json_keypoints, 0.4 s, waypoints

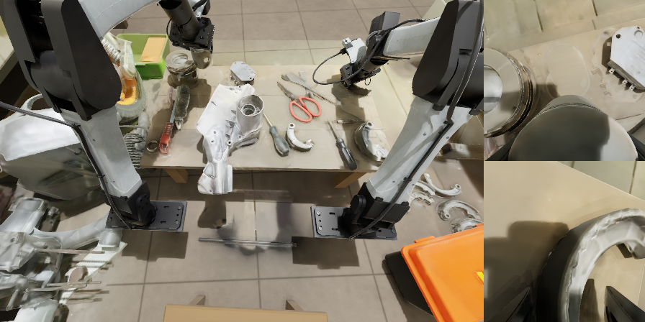R 508 -357 30, 52 -9 -85, 31 -91 28, 49. L 471 159 165, 45 -7 -89, -17 -98 -1, 62. Camera -89 2 551, 43 4 -90, 4 -100 -2
{"right": {"points": [445.7, -346.1, 132.3, 497.1, -325.3, 20.4, 518.3, -388.0, 39.7]}, "left": {"points": [417.9, 167.4, 272.3, 464.3, 118.2, 165.0, 478.6, 199.1, 165.5]}}

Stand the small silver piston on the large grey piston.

{"right": {"points": [445.0, -335.9, 192.1, 497.0, -315.2, 80.4, 517.7, -378.1, 99.7]}, "left": {"points": [455.5, 239.2, 292.6, 505.1, 210.0, 185.3, 512.0, 250.5, 185.3]}}
